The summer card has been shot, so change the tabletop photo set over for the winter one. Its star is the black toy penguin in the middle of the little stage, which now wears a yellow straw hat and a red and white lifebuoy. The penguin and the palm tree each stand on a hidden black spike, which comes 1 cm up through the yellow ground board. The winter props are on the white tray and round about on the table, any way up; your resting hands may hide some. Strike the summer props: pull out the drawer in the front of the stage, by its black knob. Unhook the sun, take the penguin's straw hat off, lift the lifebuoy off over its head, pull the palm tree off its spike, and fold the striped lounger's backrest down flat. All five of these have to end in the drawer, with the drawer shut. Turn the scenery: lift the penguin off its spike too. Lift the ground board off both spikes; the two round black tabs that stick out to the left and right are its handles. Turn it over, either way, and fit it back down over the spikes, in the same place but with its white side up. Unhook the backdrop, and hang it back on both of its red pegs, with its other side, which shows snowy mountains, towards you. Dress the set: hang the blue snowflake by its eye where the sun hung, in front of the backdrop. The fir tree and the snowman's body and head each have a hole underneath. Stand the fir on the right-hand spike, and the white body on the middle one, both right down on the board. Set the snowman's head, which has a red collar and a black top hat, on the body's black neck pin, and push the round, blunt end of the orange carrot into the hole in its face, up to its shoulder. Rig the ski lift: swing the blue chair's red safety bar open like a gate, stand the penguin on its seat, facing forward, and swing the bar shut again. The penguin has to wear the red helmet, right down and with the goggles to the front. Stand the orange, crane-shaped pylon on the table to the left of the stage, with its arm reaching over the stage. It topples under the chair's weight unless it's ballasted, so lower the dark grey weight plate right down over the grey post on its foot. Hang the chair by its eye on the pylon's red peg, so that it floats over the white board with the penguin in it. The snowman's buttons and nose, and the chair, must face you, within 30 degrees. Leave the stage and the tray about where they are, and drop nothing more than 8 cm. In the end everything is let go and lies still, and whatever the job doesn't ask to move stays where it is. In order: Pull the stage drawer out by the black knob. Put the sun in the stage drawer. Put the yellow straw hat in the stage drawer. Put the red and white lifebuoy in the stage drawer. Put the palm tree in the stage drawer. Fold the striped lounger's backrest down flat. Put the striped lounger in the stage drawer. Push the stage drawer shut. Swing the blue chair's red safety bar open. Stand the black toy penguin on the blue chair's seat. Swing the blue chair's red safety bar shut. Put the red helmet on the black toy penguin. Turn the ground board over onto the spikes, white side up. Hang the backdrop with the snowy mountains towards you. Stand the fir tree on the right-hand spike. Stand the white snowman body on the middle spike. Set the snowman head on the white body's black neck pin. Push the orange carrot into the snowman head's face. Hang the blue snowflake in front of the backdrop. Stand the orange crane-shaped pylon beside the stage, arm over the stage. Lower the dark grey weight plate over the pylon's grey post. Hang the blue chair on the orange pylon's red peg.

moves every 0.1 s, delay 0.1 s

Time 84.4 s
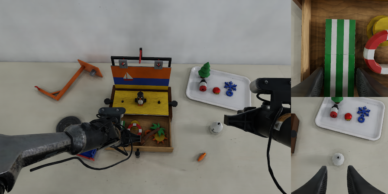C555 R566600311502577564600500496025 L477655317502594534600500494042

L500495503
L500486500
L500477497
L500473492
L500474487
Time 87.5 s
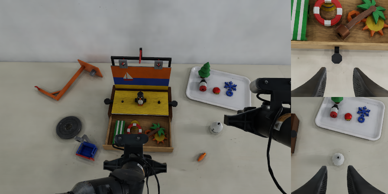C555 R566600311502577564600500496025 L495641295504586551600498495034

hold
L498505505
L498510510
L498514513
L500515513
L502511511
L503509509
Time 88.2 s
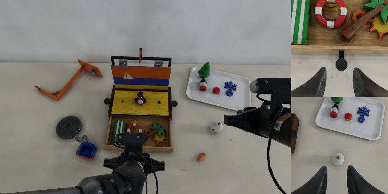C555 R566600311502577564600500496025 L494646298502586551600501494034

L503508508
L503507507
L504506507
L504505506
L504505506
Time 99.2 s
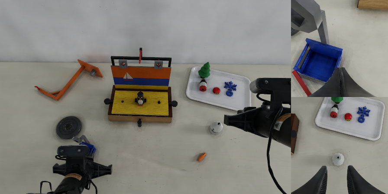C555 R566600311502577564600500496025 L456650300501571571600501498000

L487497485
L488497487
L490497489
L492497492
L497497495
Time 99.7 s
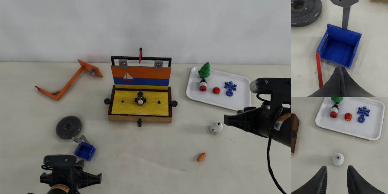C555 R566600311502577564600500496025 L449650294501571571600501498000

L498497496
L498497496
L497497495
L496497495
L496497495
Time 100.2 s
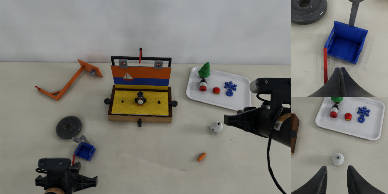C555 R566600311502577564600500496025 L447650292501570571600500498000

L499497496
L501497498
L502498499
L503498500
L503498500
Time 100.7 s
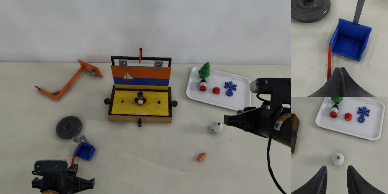C555 R566600311502577564600500496025 L445650291501570571600500498000

L503498500
L502498500
L501499500
hold
hold
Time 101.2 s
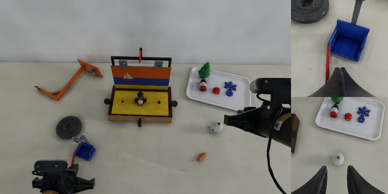C555 R566600311502577564600500496025 L446649291502570572600499497000

hold
L501494493
L502488487
L505483486500500499500
L507484488499500498500
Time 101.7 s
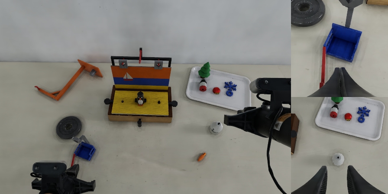C555 R566600311502577564600500496025 L448645290505568573600498496000

L520480499501502493540
L534475510503504488540
L547469520506506485528
L551465525507507484509
L547469526507508488500
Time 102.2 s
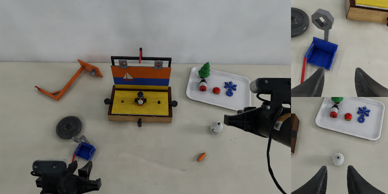C555 R566600311502577564600500496025 L458635291516563576599485491040

L542473525506508491500
L537478524505508493500
L535485527503509497500
L535492530503510500500
L535495531503511501500
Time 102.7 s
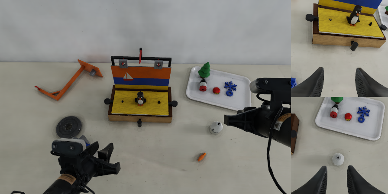C555 R566600311502577564600500496025 L473625301531553579595476479041

L532500533502511503500
L529503536502511505500
L527506537502511506500
L522505539503511506500
L518503542503511506500
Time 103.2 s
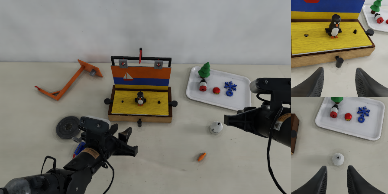C555 R566600311502577564600500496025 L486626315540551576591483463041

L515502543503511507500
L510500542504510507500
L506499538504508507500
L502498533504506506500
L501498528503504505500
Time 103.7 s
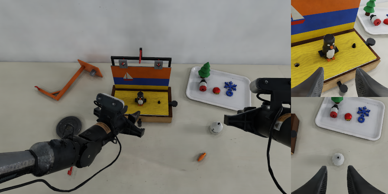C555 R566600311502577564600500496025 L491626330546549574586494450041

L500499520502503503500
L500501517
L500502516500501501500
L500502516
L500502515500500502500
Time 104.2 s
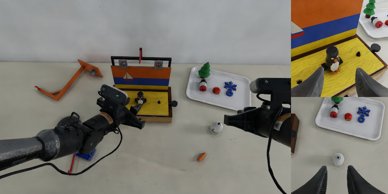C555 R566600311502577564600500496025 L493626336548548573584498446041

L500502514
L499502514
L499502514501500502500
L498501513
L498501510
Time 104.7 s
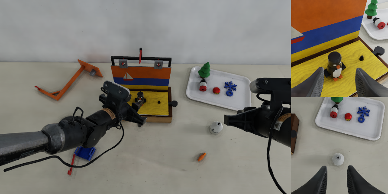C555 R566600311502577564600500496025 L494626340548549573584499445041

L498500507
L498500506
L498499506
L497499506
L498500505
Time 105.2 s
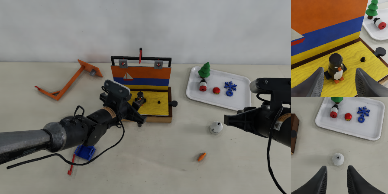C555 R566600311502577564600500496025 L494626342548548573584500445041

L498501503
hold
hold
hold
hold
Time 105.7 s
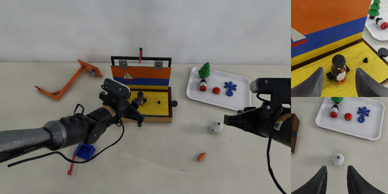C555 R566600311502577564600500496025 L493627343548549573584500446041

L503503505
L505506511
L507508514
L507508513
L506507509
L505505508
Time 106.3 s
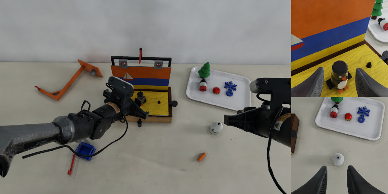C555 R566600311502577564600500496025 L496629347547549573584501445041

L505504507
L505504507
L503503505
L503503504
L503503504
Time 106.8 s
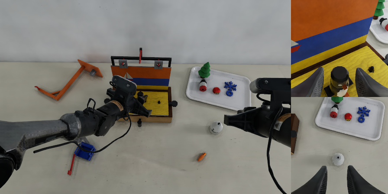C555 R566600311502577564600500496025 L497631350548549573584501445041

L502502504
L502502503
hold
hold
L500499500499500499494
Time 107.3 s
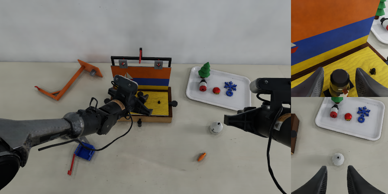C555 R566600311502577564600500496025 L498632351547549573584501445041

L500499500499500499494
L500499500500500499489
L500498500500499499489
L500498500500499499489
L500499500500500500489
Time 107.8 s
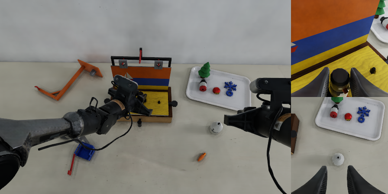C555 R566600311502577564600500496025 L498633351548549573583500445025

L500498500500499500489
L500498500500500500489
L500499500500500500494
L500499500500500500494
L501499500500500500494
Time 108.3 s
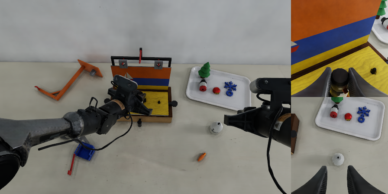C555 R566600311502577564600500496025 L498633351547549573584500446022

L500499500500500500505
hold
hold
L500494501
L501488501
L500484500
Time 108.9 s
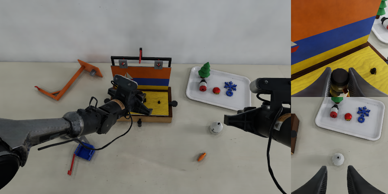C555 R566600311502577564600500496025 L498632351547550573584500446022

L499482499
L495485490500501501500
L490489481501501502500
L485495469500502503500
L481500462500502504500
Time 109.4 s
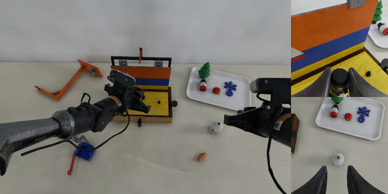C555 R566600311502577564600500496025 L497625349547549573584500445022

L483500463501503503500
L484498462502504503500
L485497461503504503500
L485497459503504503500
L491498471503504502500
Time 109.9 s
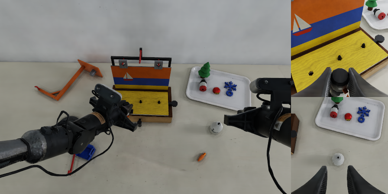C555 R566600311502577564600500496025 L487624333547553571582504443022

L490499472502503502500
L487499468502504503500
L483500461502504504500
L489501472502504503500
L488502472502504503500
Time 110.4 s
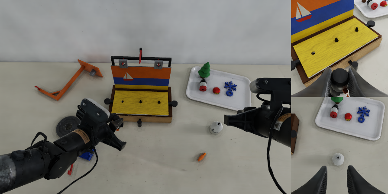C555 R566600311502577564600500496025 L480623320547554570579509440022

L485502469502504503500
L481503463502505504500
L487503473502505504500
L485506474502505505500
L480508473502506506500
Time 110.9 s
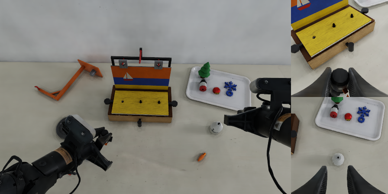C555 R566600311502577564600500496025 L473624309548555569576513437022

L475511469502506506500
L471517473502507508500
L471520478502508507500
L474520483502508507500
L481519489501508505500
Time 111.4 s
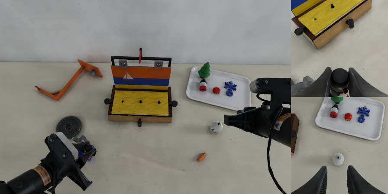C555 R566600311502577564600500496025 L462628300547558567570522432022

L486518495501506504500
L490517498500505503500
L492515498500504502500
L494514497500504502500
L495512496499504501500
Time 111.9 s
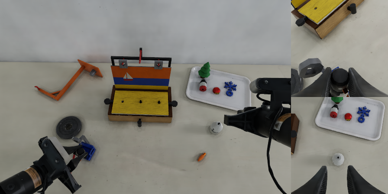C555 R566600311502577564600500496025 L454634300547560565563529428022

L496511495499504501500
L497511495499504501500
L498511495499504501500
L498510495499503501500
L500507495
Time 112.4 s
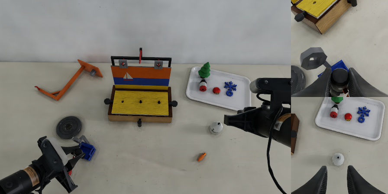C555 R566600311502577564600500496025 L452638300548561564560531426022

L501505495
L502504494
L503504494
L503504494
L503504494
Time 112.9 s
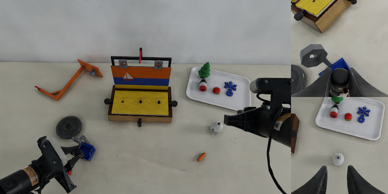C555 R566600311502577564600500496025 L451638300547561564559532426022

L502503495
L501502497
L501502498
hold
hold
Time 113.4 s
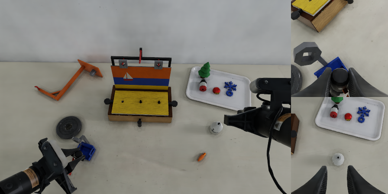C555 R566600311502577564600500496025 L452639299549561562558530425022

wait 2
L500500503
L501500506
L501500509500501500500
L501499513
L502499513
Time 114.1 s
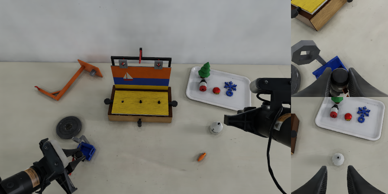C555 R566600311502577564600500496025 L452640299549562561558530424022

L502500512500501499500
L501502511
L502503511
L503503511
L503502512
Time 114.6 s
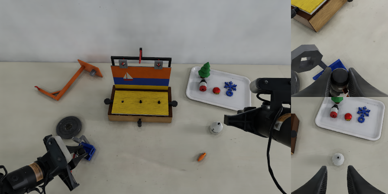C555 R566600311502577564600500496025 L453642302550562560557528423022

L503501513
L504501512
L504501510502500498500
L503502508501500497500
L502500507500500495500
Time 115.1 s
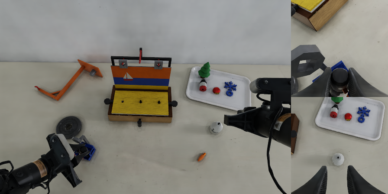C555 R566600311502577564600500496025 L453644304551562560558527423022

L500499507500500494500
L499497506499501492500
L499498505499501492500
L499498504498501492500
L499498504498500492500
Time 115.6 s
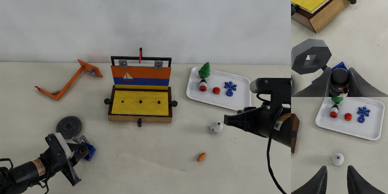C555 R566600311502577564600500496025 L453645305556559558559521422022

L498498504498500491500
L499499504498500491500
L499499504498501491500
L498499503497501492500
L498499503497501492500
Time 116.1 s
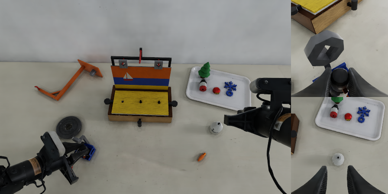C555 R566600311502577564600500496025 L452644306562554557562510422022

L498499503497501492500
L499499503498501492500
L499500503498500493500
L499501502499500496500
L499502503
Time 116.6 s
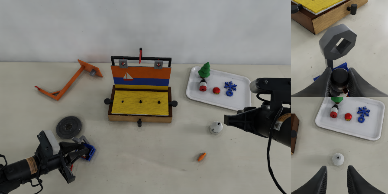C555 R566600311502577564600500496025 L452645306568550554562501422022

L500501503
L500500503
L499501503
L499501503
L499500503
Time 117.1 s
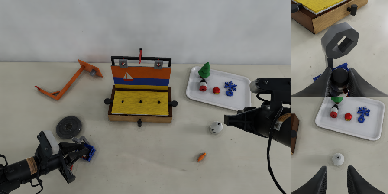C555 R566600311502577564600500496025 L452645306568549554562499422022

L499501502
hold
hold
hold
hold
L500501500500500500516
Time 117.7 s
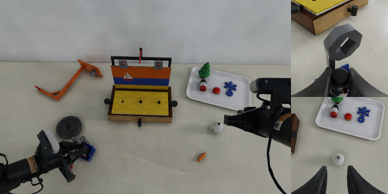C555 R566600311502577564600500496025 L452645306569549554562500422022

L500501500500500500516
L500500500500500500509
hold
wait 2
L493495494
L487490489
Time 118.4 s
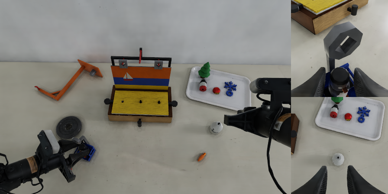C555 R566600311502577564600500496025 L452645306569549554562499422036

L483486483
L484485478498500501500
L485483472494499503494
L485481469492498505494
L483490463489496507489
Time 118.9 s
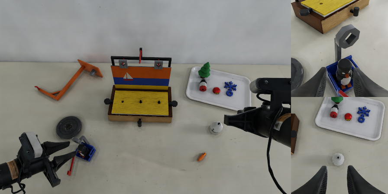C555 R566600311502577564600500496025 L443638302566550556563503422033

L484500462488496508489
L487505467489496507489
L491511474491497506489
L493514480493497504490
L495515484494498503492
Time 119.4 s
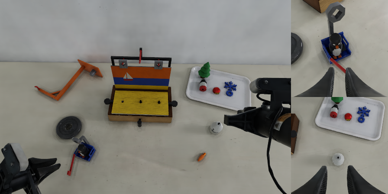C555 R566600311502577564600500496025 L436637290558563552566501425013

L496513487495498503494
L498512488496499502495
L499511488496499501500
L500510489497500501500
L500509489497500501500
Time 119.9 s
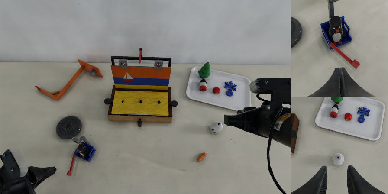C555 R566600311502577564600500496025 L433641287553568551568501427000

L501509489497500501500
L502508490497499500500
L503506492
L503504494
L503503496
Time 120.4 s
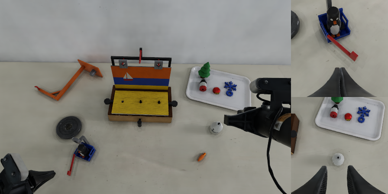C555 R566600311502577564600500496025 L432643285552570550568502427000

L503503496
L502502497
L501501498
hold
hold
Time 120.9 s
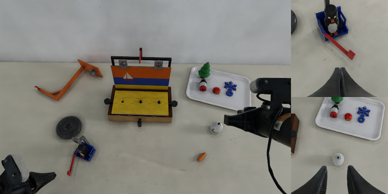C555 R566600311502577564600500496025 L433644284552570549568500427000

hold
L505505504
L509510508
L513512510
L514512510
L517508508
L519505505
